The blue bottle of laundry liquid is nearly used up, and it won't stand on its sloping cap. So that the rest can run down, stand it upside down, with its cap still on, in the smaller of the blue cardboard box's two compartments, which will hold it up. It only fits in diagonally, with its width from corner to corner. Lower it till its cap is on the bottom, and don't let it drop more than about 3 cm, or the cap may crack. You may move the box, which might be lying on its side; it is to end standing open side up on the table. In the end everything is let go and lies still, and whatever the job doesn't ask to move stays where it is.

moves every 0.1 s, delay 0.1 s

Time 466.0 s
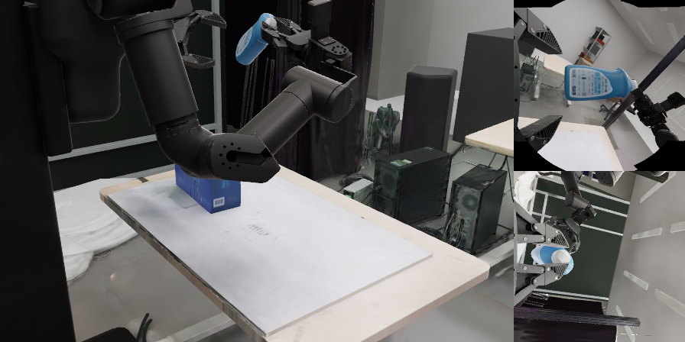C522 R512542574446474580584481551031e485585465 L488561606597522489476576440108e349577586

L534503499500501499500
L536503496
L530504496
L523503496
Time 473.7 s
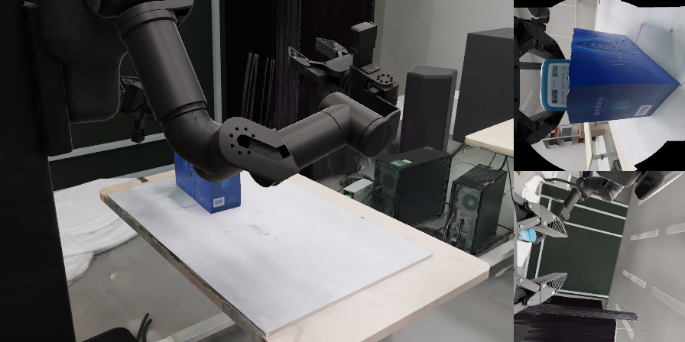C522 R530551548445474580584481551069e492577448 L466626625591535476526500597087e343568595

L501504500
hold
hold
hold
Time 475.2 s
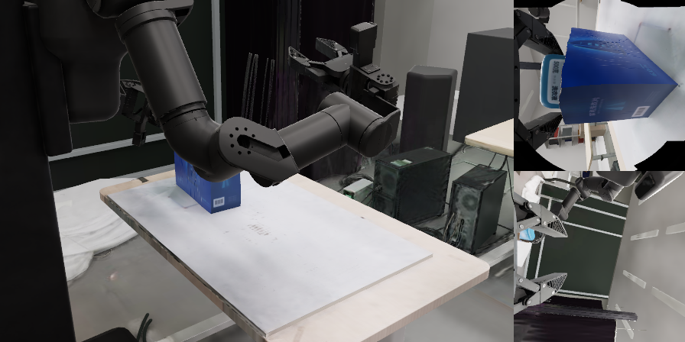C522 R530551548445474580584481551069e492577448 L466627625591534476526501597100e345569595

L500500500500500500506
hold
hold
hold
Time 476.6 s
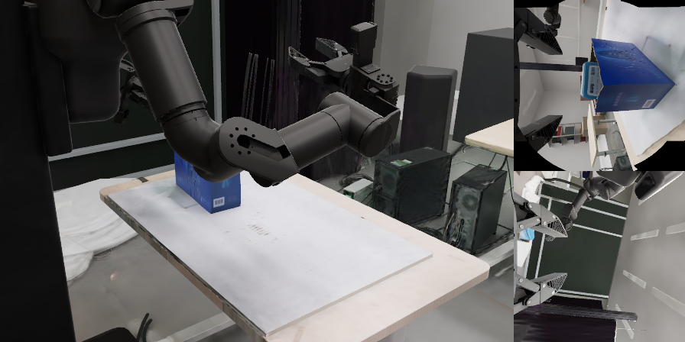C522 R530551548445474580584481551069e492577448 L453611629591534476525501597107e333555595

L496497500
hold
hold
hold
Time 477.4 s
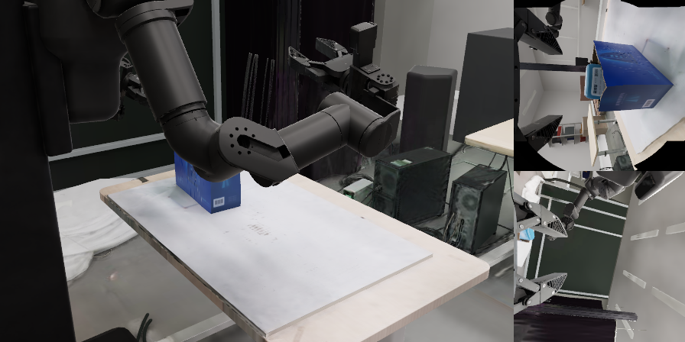C522 R530551548445474580584481551069e492577448 L450609629591534476526501597107e331553595

hold
hold
hold
hold
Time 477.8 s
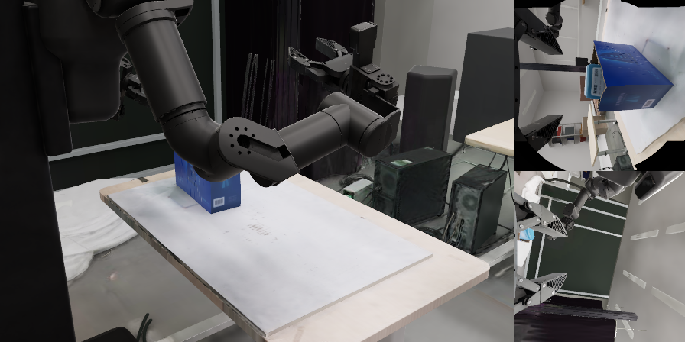C522 R530551548445474580584481551069e492577448 L450609629591534476526501597107e331553595

hold
hold
hold
hold
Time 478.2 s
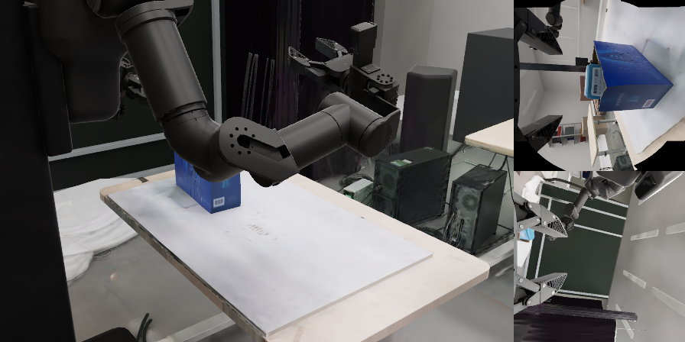C522 R530551548445474580584481551069e492577448 L450609629591534476526501597107e331553595

done
